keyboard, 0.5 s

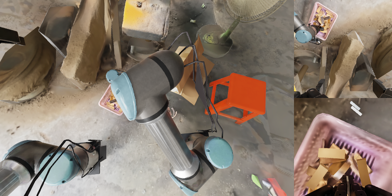R -160 958 347, 1 100 8, 100 -1 -1, 6. L -391 327 263, -3 87 50, -100 2 -8, 88. Camera 566, 4 96 29, 100 -4 0

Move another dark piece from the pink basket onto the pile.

R> d8 r19 s4 x6
